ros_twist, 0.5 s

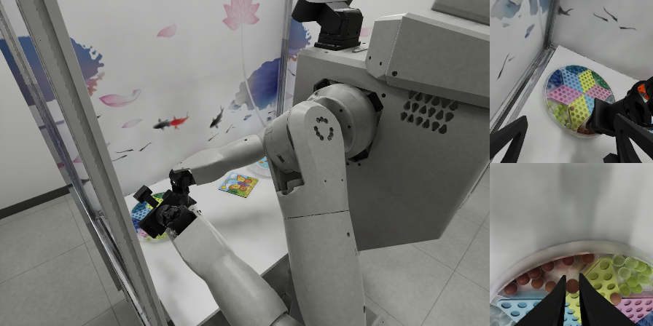R 471 290 37, -2 14 -99, -8 99 14, 13. L 386 403 230, 89 4 -46, 21 -92 34, 89. Camera -262 582 830, 63 -54 -56, -65 -76 0

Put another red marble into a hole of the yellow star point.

right_twist: {linear: {x: 0.026, y: 0.054, z: 0.044}, angular: {x: 0.01, y: 0.08, z: -1.02}}
right_gripper: {position: 0.010}
left_twist: {linear: {x: 0.000, y: 0.000, z: 0.000}, angular: {x: 0.00, y: 0.00, z: 0.00}}
left_gripper: {position: 0.090}
